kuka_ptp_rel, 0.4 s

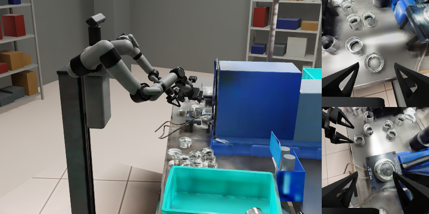R joints -30 -12 -51 -82 -4 60 -34, 455 258 176, 16 61 -78, 97 -23 1, 89. L joints -6 92 -41 -96 72 -9 -13, 380 485 80, 70 -12 -71, -18 -98 0, 89. Camera 499 -1749 869, -10 93 -34, 99 11 0

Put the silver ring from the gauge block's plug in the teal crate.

R: PTP_REL {A1 -0.67, A2 -1.11, A3 0.88, A4 3.85, A5 -0.73, A6 -2.54, A7 -0.87}
R: GRIP(89.2)
L: GRIP(89.9)
